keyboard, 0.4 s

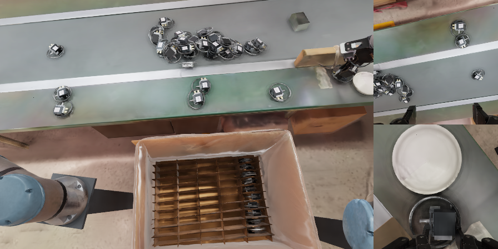R 591 703 491, -5 100 8, -59 3 -81, 38. L -469 261 385, 6 87 49, -99 1 12, 81. Camera 737, -6 93 36, 100 6 0

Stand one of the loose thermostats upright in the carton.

R> a11 r53 s28 e2 j1 x38 L> d64 f30 s4 k4 l7 x28
